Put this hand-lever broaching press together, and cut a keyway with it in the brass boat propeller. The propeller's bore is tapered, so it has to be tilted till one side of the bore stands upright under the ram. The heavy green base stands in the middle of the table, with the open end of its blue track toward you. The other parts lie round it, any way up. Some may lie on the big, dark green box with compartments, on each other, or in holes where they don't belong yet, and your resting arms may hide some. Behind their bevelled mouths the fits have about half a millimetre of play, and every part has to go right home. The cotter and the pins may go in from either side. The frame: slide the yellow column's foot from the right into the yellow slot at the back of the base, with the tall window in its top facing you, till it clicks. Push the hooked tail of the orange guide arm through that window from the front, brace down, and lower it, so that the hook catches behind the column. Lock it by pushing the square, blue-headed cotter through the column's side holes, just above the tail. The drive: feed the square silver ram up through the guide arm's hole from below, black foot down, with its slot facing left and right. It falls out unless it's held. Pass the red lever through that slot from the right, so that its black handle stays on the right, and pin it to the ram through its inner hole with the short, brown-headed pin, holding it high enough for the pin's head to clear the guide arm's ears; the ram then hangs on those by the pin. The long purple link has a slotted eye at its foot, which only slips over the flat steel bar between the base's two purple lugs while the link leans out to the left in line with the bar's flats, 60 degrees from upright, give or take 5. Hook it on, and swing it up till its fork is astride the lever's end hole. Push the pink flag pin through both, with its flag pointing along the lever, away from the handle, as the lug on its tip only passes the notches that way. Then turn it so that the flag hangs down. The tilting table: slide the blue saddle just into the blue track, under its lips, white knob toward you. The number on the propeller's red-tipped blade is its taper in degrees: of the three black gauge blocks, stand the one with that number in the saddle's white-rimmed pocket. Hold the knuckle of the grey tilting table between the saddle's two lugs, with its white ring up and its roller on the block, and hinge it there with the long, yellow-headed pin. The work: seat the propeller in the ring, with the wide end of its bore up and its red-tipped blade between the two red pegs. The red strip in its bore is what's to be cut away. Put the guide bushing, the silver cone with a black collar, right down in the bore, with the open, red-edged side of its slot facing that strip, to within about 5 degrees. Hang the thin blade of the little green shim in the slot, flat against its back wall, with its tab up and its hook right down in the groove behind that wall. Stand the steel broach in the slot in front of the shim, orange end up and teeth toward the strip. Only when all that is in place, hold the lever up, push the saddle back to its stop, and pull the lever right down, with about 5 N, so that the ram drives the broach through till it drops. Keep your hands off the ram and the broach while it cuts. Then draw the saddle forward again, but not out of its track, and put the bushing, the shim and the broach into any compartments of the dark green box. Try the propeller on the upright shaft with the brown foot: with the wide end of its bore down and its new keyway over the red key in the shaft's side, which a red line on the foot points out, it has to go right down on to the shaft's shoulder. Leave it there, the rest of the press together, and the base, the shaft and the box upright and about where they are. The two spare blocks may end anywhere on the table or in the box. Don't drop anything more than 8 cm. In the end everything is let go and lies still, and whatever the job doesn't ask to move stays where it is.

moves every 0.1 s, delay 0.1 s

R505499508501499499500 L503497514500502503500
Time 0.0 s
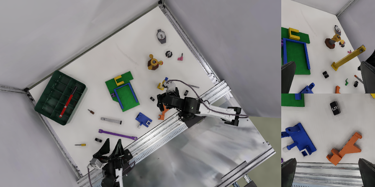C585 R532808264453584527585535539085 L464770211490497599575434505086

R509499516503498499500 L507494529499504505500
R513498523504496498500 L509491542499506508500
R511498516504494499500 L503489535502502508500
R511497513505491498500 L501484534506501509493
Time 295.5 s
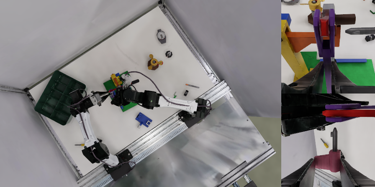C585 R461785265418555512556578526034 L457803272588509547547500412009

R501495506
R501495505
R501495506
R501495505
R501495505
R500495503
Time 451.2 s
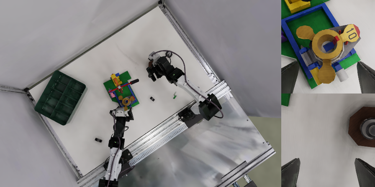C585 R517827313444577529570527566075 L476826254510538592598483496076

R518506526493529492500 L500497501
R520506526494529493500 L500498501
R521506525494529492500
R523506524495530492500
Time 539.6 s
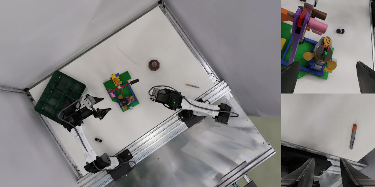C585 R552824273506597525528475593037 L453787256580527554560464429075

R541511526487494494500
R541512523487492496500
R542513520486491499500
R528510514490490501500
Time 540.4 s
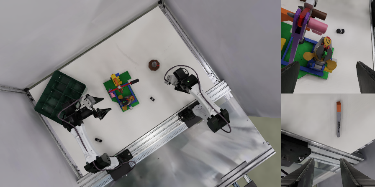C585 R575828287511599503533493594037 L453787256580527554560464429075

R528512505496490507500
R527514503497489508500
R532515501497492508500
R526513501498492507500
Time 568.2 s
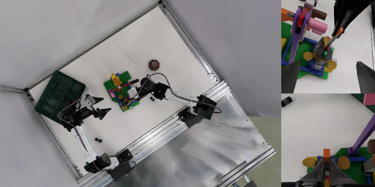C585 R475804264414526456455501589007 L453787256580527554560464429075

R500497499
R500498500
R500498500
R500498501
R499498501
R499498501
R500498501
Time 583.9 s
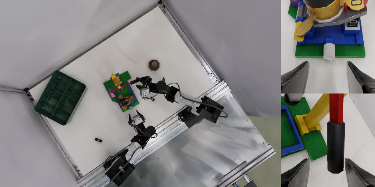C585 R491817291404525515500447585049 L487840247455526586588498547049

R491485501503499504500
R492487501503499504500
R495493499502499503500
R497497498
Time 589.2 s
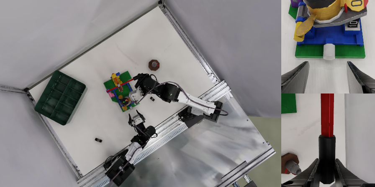C585 R493783293432567531464434566020 L487840247455525586588498547049

R504468496513497480490
R505467497514496480490
R503465497515496481490
R501463497515496483490
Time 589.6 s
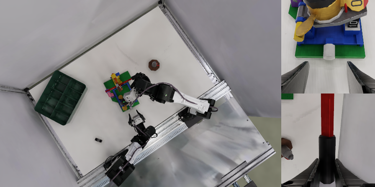C585 R490776293444575536454436561020 L487840247455525586588498547049

R503471498513496487490
R505479498510496492490
R507486498507497495490
R505490499506498497490
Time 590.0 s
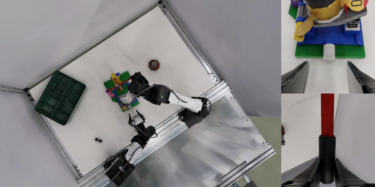C585 R489770292452578540445437555020 L487840247455525586588498547049

R504493502504500499490
R500495502503500500490
R499496501
R499496501
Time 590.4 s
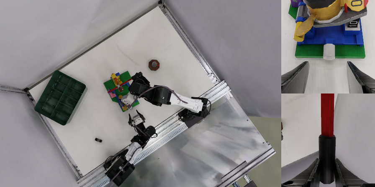C585 R491769292453578542443437553020 L487840247455525586588498547049

R499497500
R499498500
R498498500
R498499500
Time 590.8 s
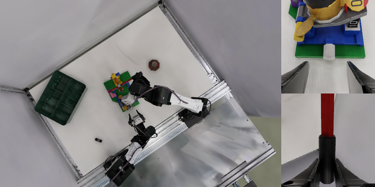C585 R491768292453577543442437551020 L487840247455525586588498547049

R498499500
R497499500
R497499500
R497499500
R497499500 L500500502
R497499500 L499501504499501500500
R497499500 L496506510
R498499500 L494511515499502501500
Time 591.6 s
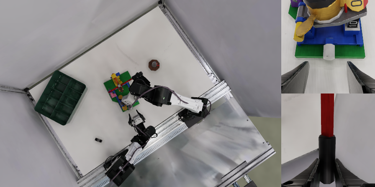C585 R491768292454578543442437551020 L487840248455525586588497547049

R498499500 L493514516
R498499500 L495518514498502502500
R498500500 L498515512498503502500
R498500500 L499512511
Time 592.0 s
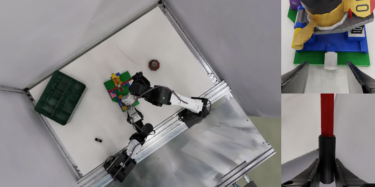C585 R491768292454578543442437551020 L485843251454525585588498548049

R498500500 L499510509
L499510509
L499510508500502500500
L499512508
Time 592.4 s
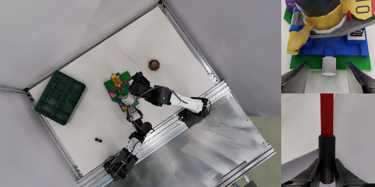C585 R491768292453577543442437551020 L484845254455525586588498547049

L498512508
L499510506
L500507504
L501505503
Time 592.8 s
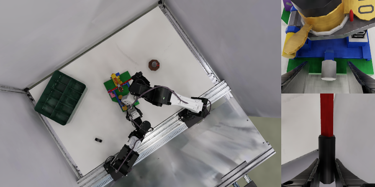C585 R491768292453577543442436551020 L483847256455525586588497547049

L501505502
L501506501
L501506501
L500506501
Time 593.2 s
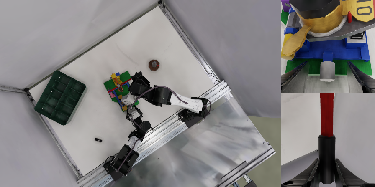C585 R490768292453577543442436551020 L483847256455525586588497547049

L500504500
hold
hold
hold
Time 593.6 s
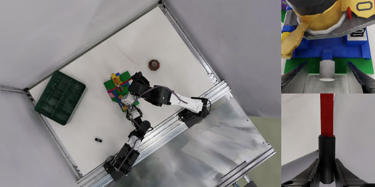C585 R490768292452577543443436551020 L483848256456525586589498546049

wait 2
L500500500500500500460
L500500500500499500460
L500500500500499500462
L500500500500500500483
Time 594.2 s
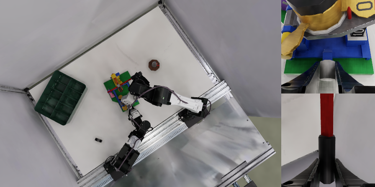C585 R490768292452577543443436551020 L483848256456525586589498546018

L500500500500500500483
L500500500500500500483
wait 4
L502497504501500499490
L505493508503500498490
L502492512503499498490
L500492517503498498490
L496491525503498498490
L492490530504498498490
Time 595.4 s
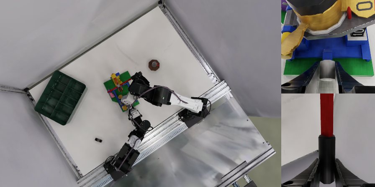C585 R490768292452577543443436551020 L483848257455525586588499547018

L491490533504499498490
L490489534505499498490
L490488533505500497490
L490488532506500497490
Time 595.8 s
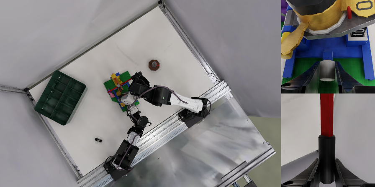C585 R490768292453577543443436551020 L480848263454525585588500548018

L491487532506500497490
L491487531506499498490
L491487529506499498490
L491486528506499498490
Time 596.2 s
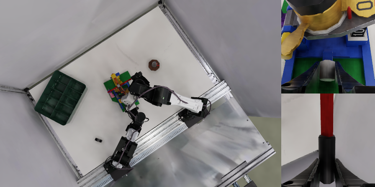C585 R490768292453577543443436552020 L476848269454525585588499548018

L491487525506500497490
L491488522506500498490
L494488518506499498490
L496488514506499498490
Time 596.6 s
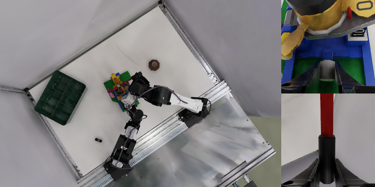C585 R490768292453577543443436552020 L474848273454525585588499548018

L497488512505499498490
L498488511505499498490
L499491509504499498490
L500493507503500498490
L501495505502500499490
L501496503
L501497503
L501498502501501499490
L501500501500501500490
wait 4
R501504501499500503490
R502508502498500505490
R502512503496500507490
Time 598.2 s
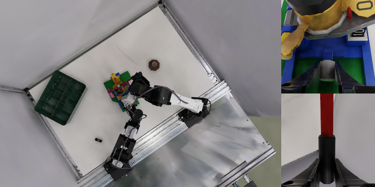C585 R491769291452577542443436552020 L474848274454525585588499547018

R499514504496500508490
R497515504495500509490
R497516504495500509490
R497517504494500509490
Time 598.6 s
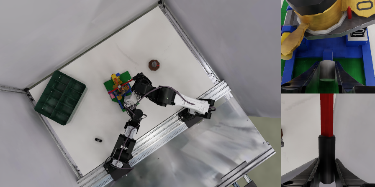C585 R492771291446574540448433553020 L474848274454525585588499547018

R497518504493500508490
R497518503493500509490
R497519503493500509490
R496519503493500509490
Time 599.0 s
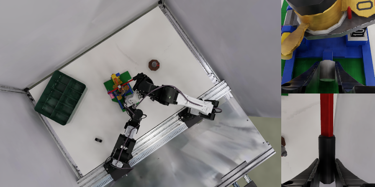C585 R493775292439570537453431555020 L474848274454525585588499547018

R496518503493501508490
R496519503493501508490
R496519502493501508490
R496516502493501506490
